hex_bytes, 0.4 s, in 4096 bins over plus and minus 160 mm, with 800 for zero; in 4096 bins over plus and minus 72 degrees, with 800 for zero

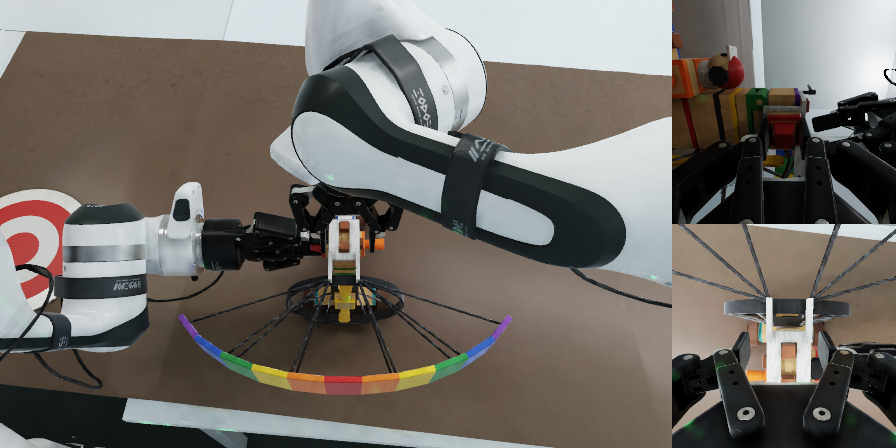R 11 627 325, 1 96 -27, -100 1 0, 60. L -26 675 351, 100 0 2, 0 -100 -1, 31. Camera 859, -1 87 49, 100 1 0

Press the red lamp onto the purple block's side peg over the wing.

58172077078F7B99A04EE80E8027FA7FA8017FDFE6
